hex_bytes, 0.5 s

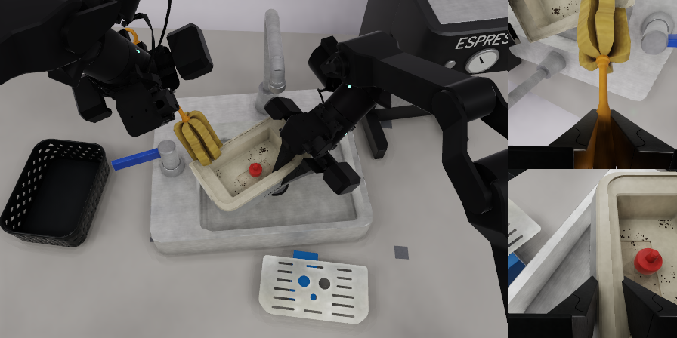R 46 605 358, -60 73 -34, -57 -9 82, 21. L -129 469 423, 26 86 43, -91 36 -18, 12. Camera 710, 0 85 52, 100 0 0

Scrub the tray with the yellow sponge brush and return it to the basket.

80280C7EF7ED8067F1FFF8FD7416D88275F089EFFF
